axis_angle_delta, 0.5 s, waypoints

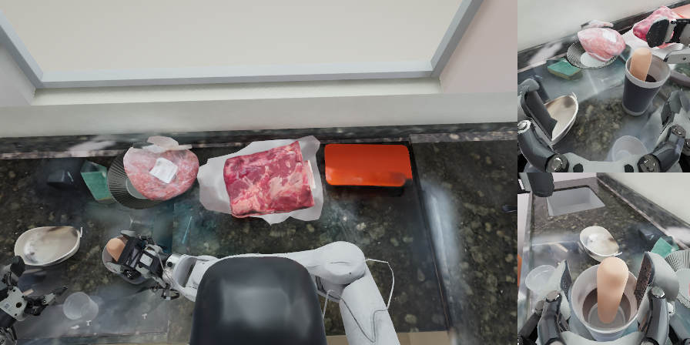R 360 326 210, 37 92 -8, 93 -37 0, 72. L 305 478 240, 84 -53 -14, -54 -84 0, 120. Camera 41 -13 1262, 44 -2 -90, -4 -100 0

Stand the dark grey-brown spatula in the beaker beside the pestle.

right position: -1.1 -3.0 2.6; rotation: 0.14 -0.98 -0.13 0.1; gripper: 7.2
left position: 0.0 0.0 0.0; gripper: 12.0
